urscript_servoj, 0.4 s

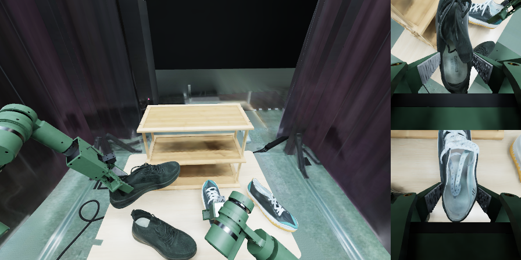R joints 121 -115 37 87 -8 -109 -130, 468 -89 89, 41 4 -91, 7 -100 -2, 60. L joints -138 -66 133 -125 -59 106 -16, 492 239 266, 23 -36 -90, -84 -55 0, 63. Torso joints 0. Base. Camera 107 -2 750, 83 0 -56, 0 -100 0
servoj([2.1085, -2.0123, 0.6517, 1.5181, -0.1478, -1.9047, -2.2700]) # right
rq_move(75) # right
servoj([-2.4140, -1.1536, 2.3198, -2.1826, -1.0311, 1.8450, -0.2760]) # left
rq_move(66) # left
set_torso([0.000])
set_base([0.000, 0.000, 0.0000])

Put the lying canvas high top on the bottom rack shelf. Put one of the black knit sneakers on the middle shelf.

servoj([2.1254, -2.0162, 0.6610, 1.4940, -0.1392, -1.8935, -2.2700]) # right
rq_move(195) # right
servoj([-2.4307, -1.1691, 2.3379, -2.2012, -1.0107, 1.8626, -0.3456]) # left
rq_move(186) # left
